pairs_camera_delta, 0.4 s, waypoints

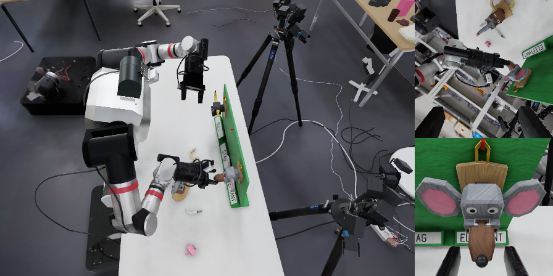R 30 181 1200, 87 20 45, 12 80 -58, 49. L -68 -177 1188, -6 100 -4, 75 7 65, 85. Camera 1285, 0 -57 -82

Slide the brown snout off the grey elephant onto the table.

R: position x=+23 y=+5 z=+14 rotation rx=+0.1 ry=-0.1 rz=+0.0 grip=-1 | L: position x=+0 y=+0 z=+0 grip=+2
